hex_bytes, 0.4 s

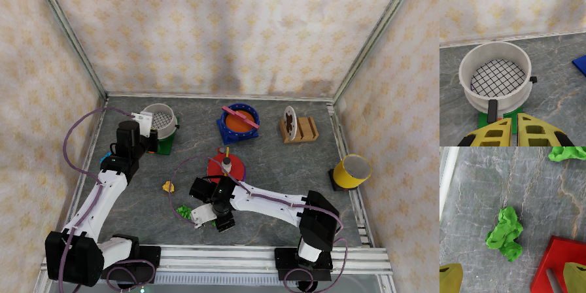R 12 904 241, -7 100 2, -43 -5 90, 72. L -227 769 504, 13 53 83, 99 0 -16, 0. Camera 995, 2 87 50, 100 -2 0

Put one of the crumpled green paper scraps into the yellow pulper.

7FD8188007FD80281236880780E8067FA805810FFF
